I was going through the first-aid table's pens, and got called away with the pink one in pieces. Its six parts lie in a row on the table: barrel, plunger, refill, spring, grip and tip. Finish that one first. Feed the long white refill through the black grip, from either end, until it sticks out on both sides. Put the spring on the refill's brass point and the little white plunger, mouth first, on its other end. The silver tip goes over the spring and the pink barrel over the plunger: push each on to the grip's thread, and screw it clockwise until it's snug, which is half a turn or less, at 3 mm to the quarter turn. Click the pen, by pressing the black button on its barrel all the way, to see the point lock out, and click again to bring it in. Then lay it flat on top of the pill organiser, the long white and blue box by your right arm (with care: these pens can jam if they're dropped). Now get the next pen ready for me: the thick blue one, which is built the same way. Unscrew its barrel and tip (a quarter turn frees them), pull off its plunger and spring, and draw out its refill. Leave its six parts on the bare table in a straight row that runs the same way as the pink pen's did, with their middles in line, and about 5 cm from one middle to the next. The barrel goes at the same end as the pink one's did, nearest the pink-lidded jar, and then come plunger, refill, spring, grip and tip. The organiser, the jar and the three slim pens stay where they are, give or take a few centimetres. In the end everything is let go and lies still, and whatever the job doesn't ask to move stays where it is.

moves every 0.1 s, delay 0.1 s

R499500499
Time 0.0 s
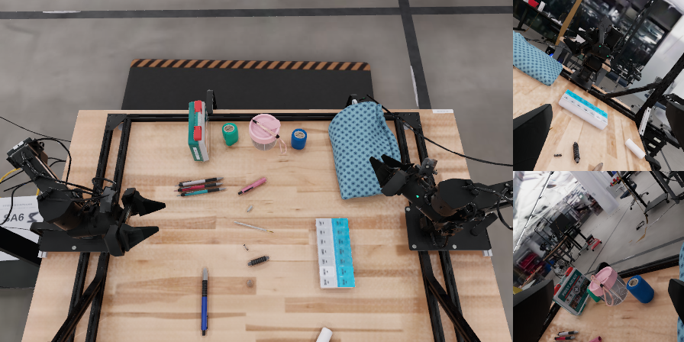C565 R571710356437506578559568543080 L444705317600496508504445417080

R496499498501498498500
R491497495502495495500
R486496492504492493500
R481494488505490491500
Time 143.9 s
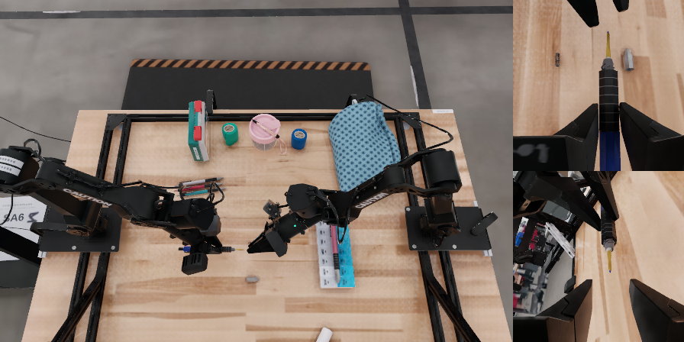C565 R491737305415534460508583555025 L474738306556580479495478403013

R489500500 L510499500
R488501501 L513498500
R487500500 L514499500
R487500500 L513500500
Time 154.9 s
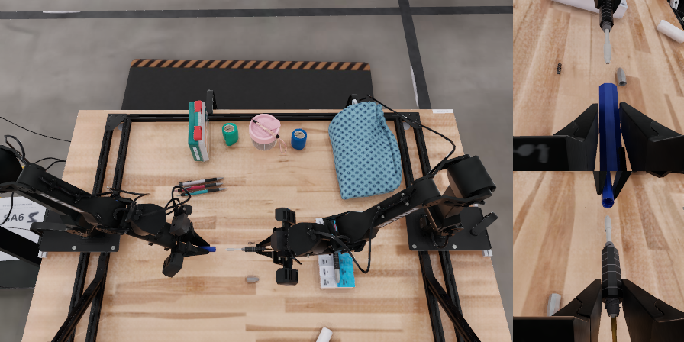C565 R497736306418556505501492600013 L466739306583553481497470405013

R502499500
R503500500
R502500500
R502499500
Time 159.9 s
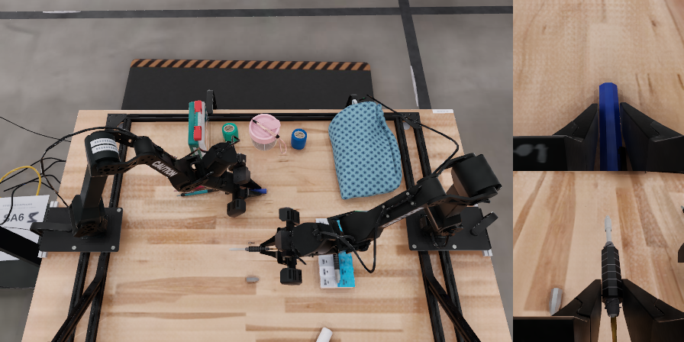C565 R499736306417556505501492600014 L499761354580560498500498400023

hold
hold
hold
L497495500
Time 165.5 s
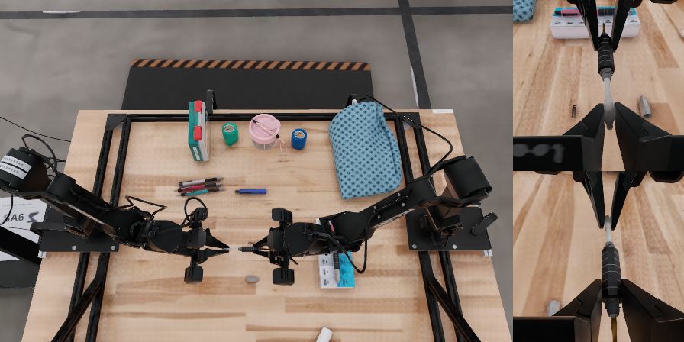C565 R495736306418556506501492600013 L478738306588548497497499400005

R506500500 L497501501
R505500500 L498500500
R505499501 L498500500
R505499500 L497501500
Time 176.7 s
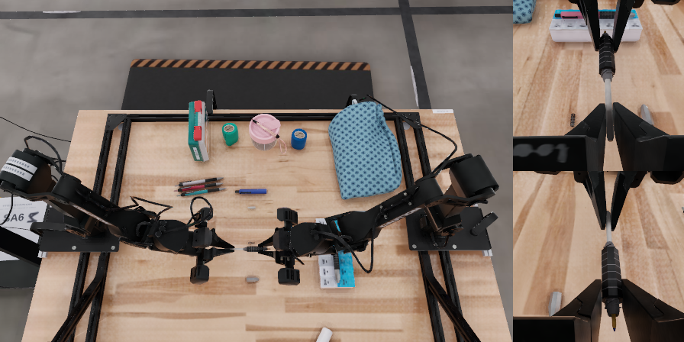C565 R499736306417556506501492600013 L481738306588548497498498400003

R510500500 L491501500
R510500500 L492501500
R507500500 L494500500
R506499500 L495500501
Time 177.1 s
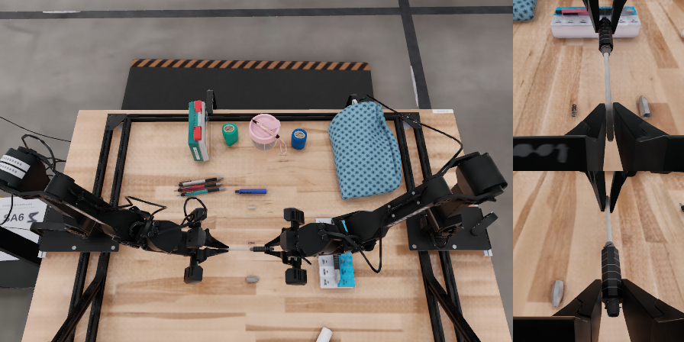C565 R502736305417556505501492600013 L478738306588548497498498400003

R506500500 L494501500
R506501501 L494501501
R506500500 L494500500
R505499500 L496500500
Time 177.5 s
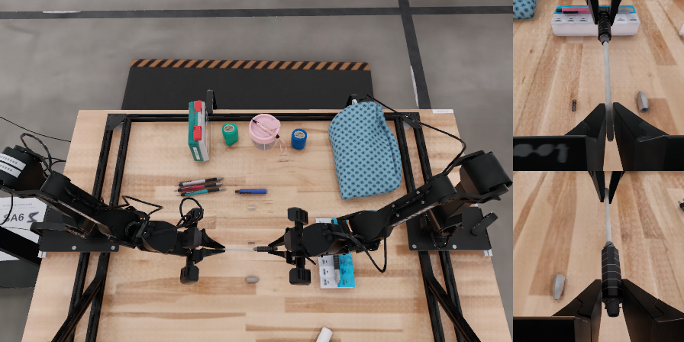C565 R505736305417556505501492600013 L475738306588548497498498400003

R505500500 L496501500
R504500500 L497500500
R504500500 L497500501
R504501500 L497500500
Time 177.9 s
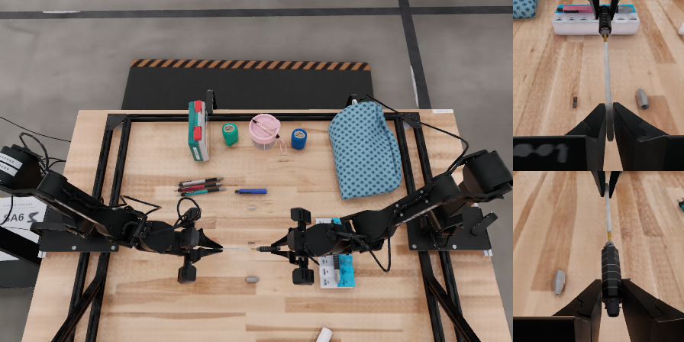C565 R506735305417556505501492600013 L474738306588548497498498400003

R503500501 L496501500
R503500500 L498500500
R503500500 L498501501
R502499500 L497500500
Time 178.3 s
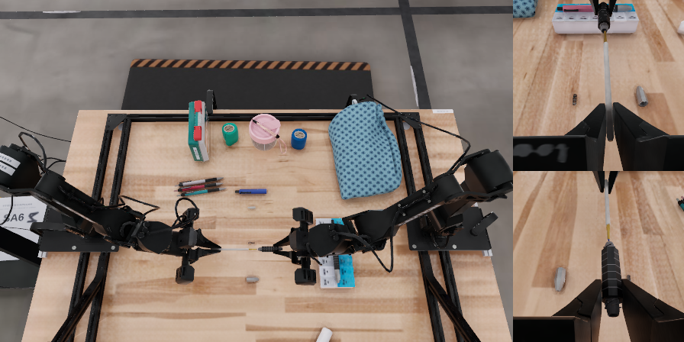C565 R507735305418556505501492600013 L473738306588548497498499400003

R502499500 L497500500
R503500501 L498500500
R503500500 L498500501
R503500500 L498500500
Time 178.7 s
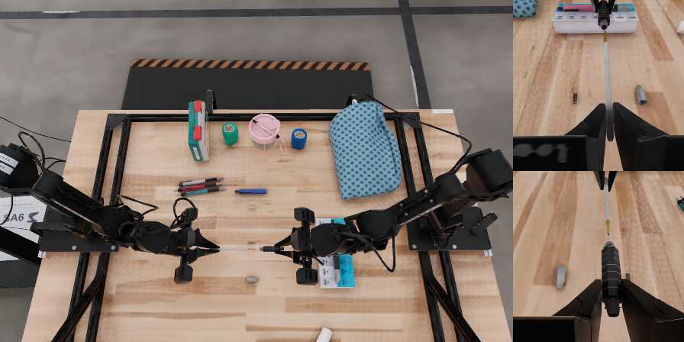C565 R508735305417556505501492600013 L472737306588548497498498400003

R502500500 L497501500
R502500500 L497501500
L498501500
hold
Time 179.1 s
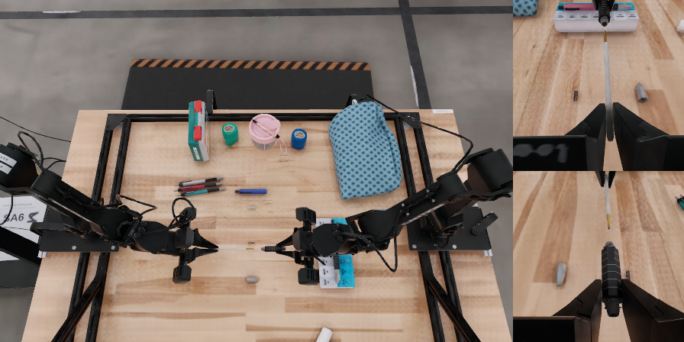C565 R509735305418556505501492600013 L471738306588548497498499400003

hold
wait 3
L502502502
L509508509501499501498
L517517519501499502498
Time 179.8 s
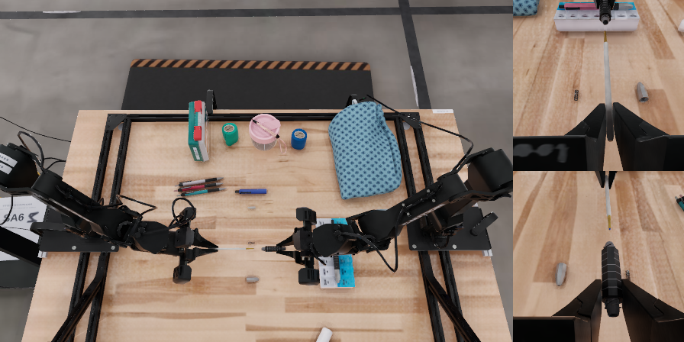C565 R509735305417556506501492600013 L472739307588548498499498400003

L523523527501499502498
L524528534501500503498
L520530538
L516528538500499501498
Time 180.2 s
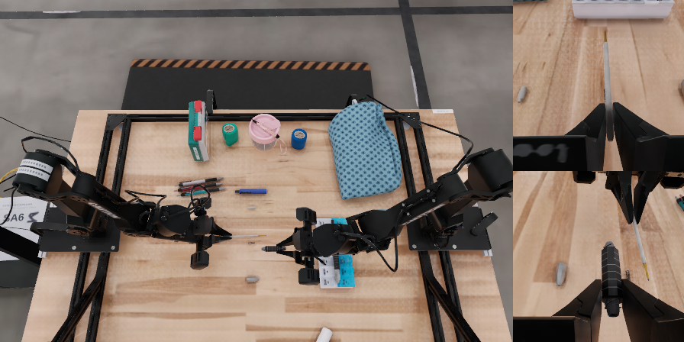C565 R509735305417556506501492600013 L481750320586552500500499400003

L510523531
L505516520
L502507508
hold
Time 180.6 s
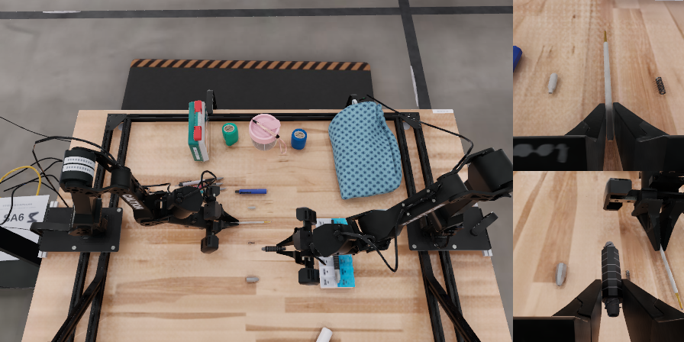C565 R509735305417556506501492600013 L483757329586552500501498400003

hold
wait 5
R496504499499500501490
R486514497
R475528496498499502490
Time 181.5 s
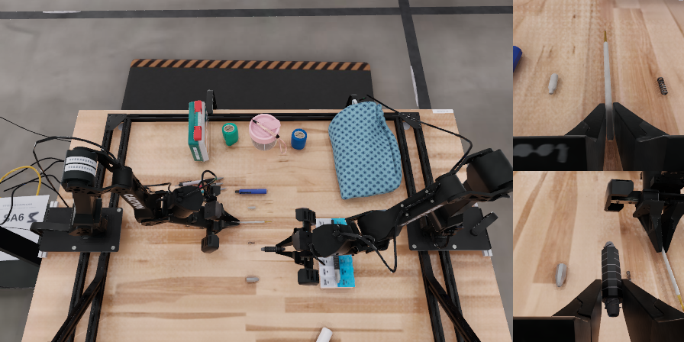C565 R507737305417555505501492600013 L484757329586552500501498400003

R471539496497499503490
R473544497497498504490
R479540499497499504490
R488527501498499502490
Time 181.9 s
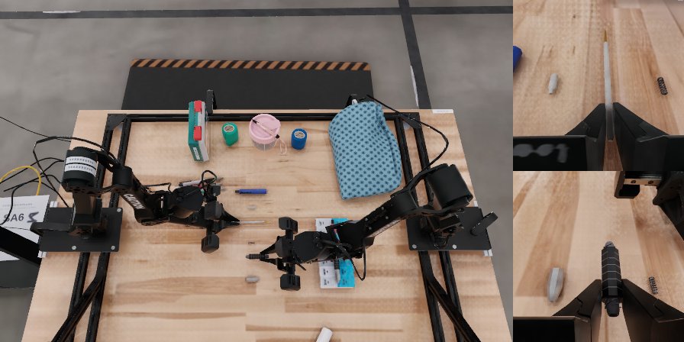C565 R497754304414552502500497600013 L484757329586552500501498400003

R496512500
R499503500
hold
hold
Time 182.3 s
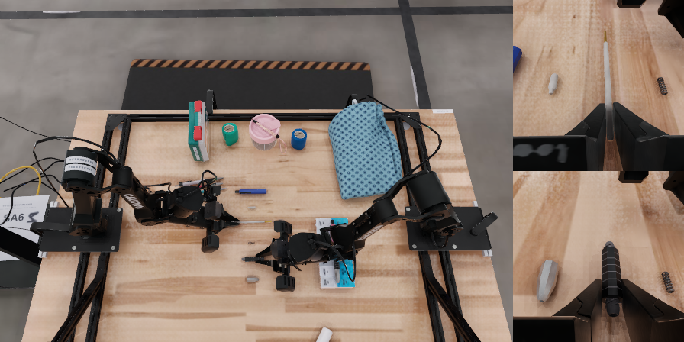C565 R496757304414551500499498600013 L484757329586552500501498400003

hold
R499504500 L499504499
R499508499 L499508500
R499508500 L498509500
R499506500 L499507501
R499505500 L499505501
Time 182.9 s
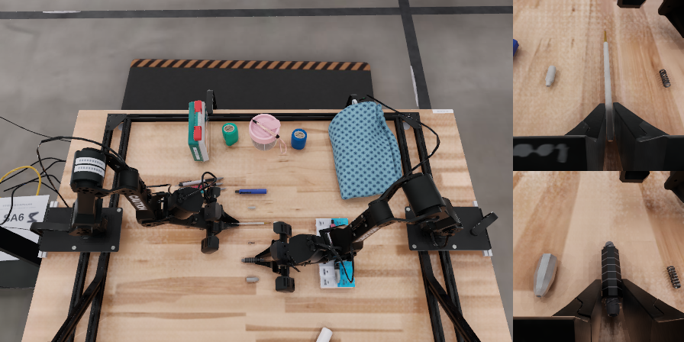C565 R495760303414551500499498600013 L483760329586552500501498400003

R499503500 L500504500
R500501500499501500514 L500502500499500501516
R500500500499501500514 L500501500499500500516
R501501500500500500512 L500500500500500500512
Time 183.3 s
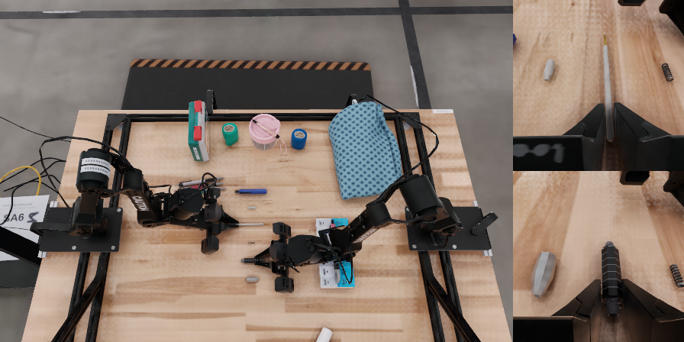C565 R495760303414551501500499600024 L483761329585552499500498400016

hold
hold
hold
hold
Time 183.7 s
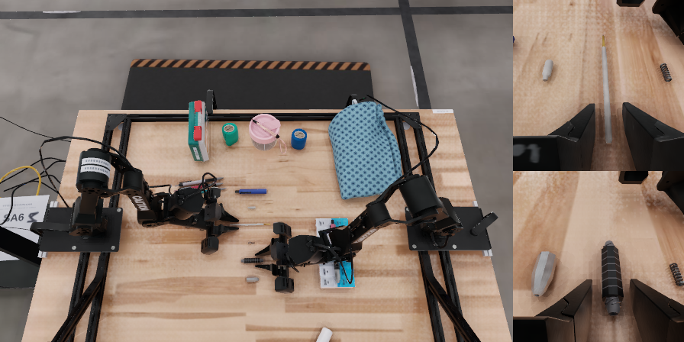C565 R495760303414551501500499600026 L483761329585552499500498400017

R503495500 L497495500
R507491500 L494490500
R508487500 L492487500
R507486500 L491487500
R505490501 L494491500
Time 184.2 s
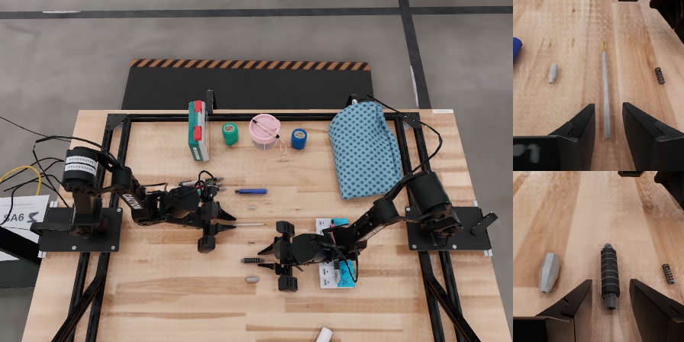C565 R498756304414551500499498600026 L480756329585552499500498400017

R507492501 L493493499
R509491501 L491491499
R511490500 L489490499
R511489500 L489490500
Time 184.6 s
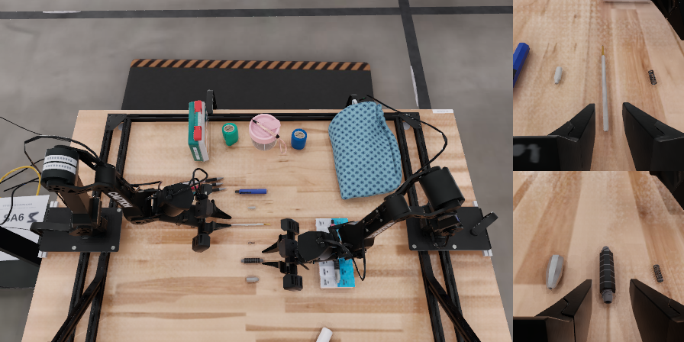C565 R501753304414551500499498600026 L477753329585552499500498400017

R510490500 L490491499
R509490500 L491490499
R510490500 L490490499
R511489500 L489490499
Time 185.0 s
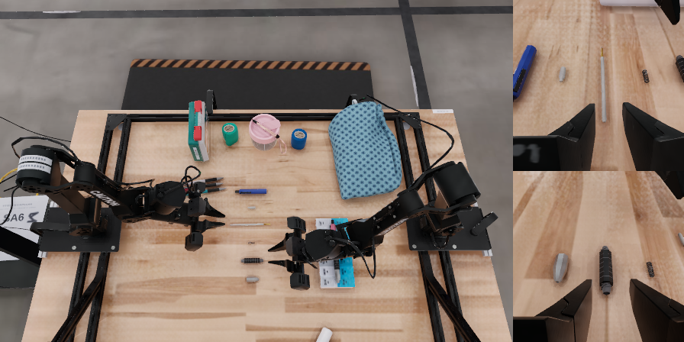C565 R505749304414551500499498600026 L473749328585552499501498400017

R511489501 L488490499
R510490501 L490491499
R506495500 L494495500
R501498500 L498499499
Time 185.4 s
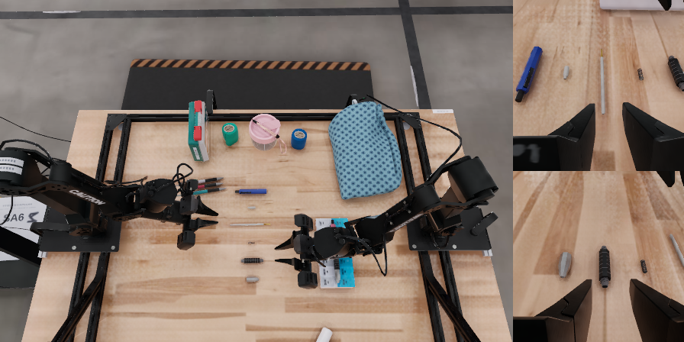C565 R509745304414551501499498600026 L469745328585552499501498400017

hold
hold
hold
hold
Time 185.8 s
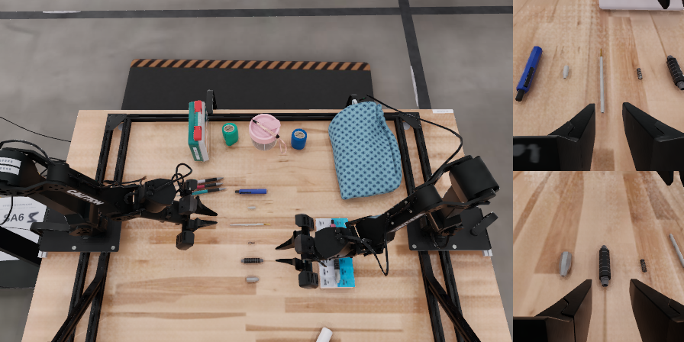C565 R509745304414551501499498600026 L469745328585552499501498400017

hold
hold
hold
hold
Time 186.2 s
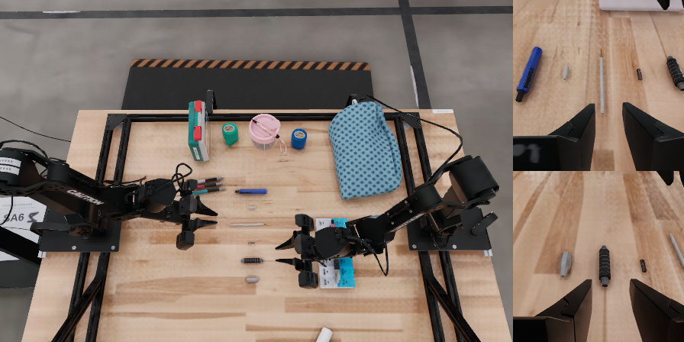C565 R509745304414551501499498600026 L470745328585552499501498400017

hold
hold
hold
hold
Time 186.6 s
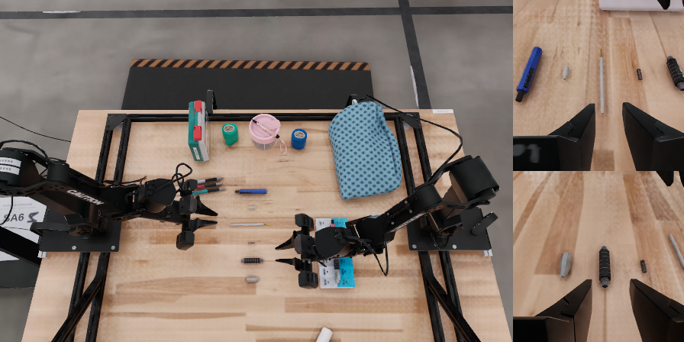C565 R509745304414551501499498600026 L470745328585552499501498400017

done
